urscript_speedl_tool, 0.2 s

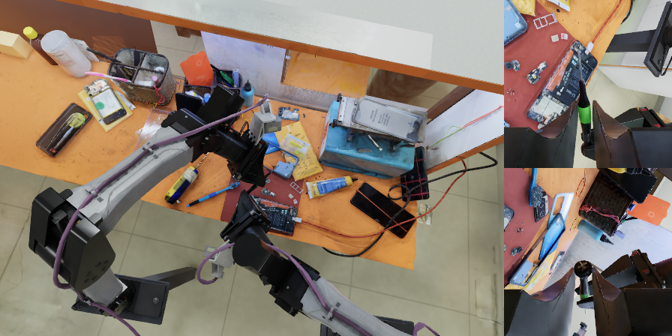R -19 645 118, -46 50 73, -48 -84 27, 16. L 20 630 162, 77 60 -23, 30 -65 -70, 14. Camera 774, 0 96 29, 100 0 0

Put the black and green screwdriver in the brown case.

speedl(in_tool([0.000, -0.002, 0.001, 0.01, 0.00, 0.00]), a=5) # right
rq_move(253) # right
speedl(in_tool([0.000, 0.001, 0.002, -0.01, 0.00, -0.01]), a=5) # left
rq_move(255) # left
